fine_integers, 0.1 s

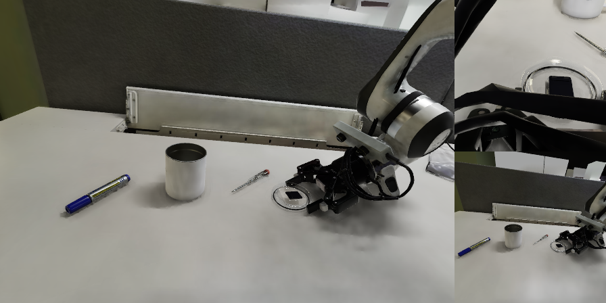R 497 17 9, -21 88 -43, 97 24 0, 83. Camera 100 223 311, 89 -8 -45, -4 -99 11
49733,1729,905,-13086,-16703,-8279,8330

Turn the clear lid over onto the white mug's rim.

49726,1172,-1601,-13166,-17086,-7959,6826
